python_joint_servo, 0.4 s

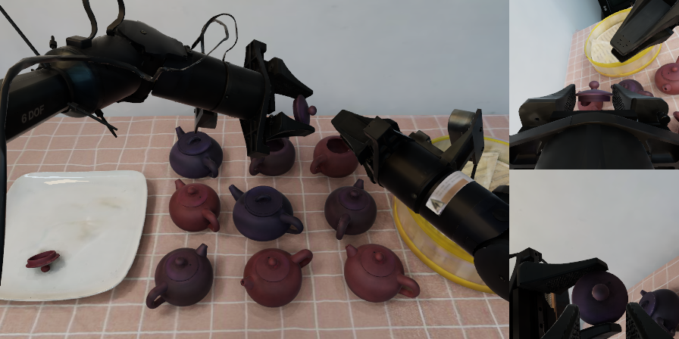R joints 25 96 -36 -9 -52 64, 395 -76 224, 84 54 -6, 23 -45 -86, 25. L joints -19 116 -93 -67 49 -59, 439 -24 212, 25 -82 -51, -90 0 -44, 45. Camera 17 33 554, 69 1 -73, 0 -100 -1
right.servo_j([0.433, 1.671, -0.635, -0.164, -0.911, 1.125])
right.gripper.move(0.025)
left.servo_j([-0.325, 2.018, -1.623, -1.173, 0.850, -1.035])
left.gripper.move(0.045)

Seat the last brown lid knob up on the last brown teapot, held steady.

right.gripper.move(0.024)
left.servo_j([-0.333, 2.037, -1.656, -1.186, 0.861, -1.043])
left.gripper.move(0.040)
